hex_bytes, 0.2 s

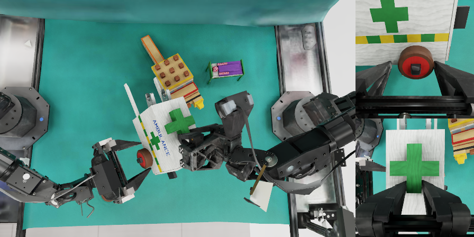R 47 547 61, -61 71 35, 79 50 37, 22. L -64 633 12, 78 49 38, 38 11 -92, 65. Camera 826, 5 98 18, 100 -5 0

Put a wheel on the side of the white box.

8008008007F7800804FFF80A7FD6F180080080000E
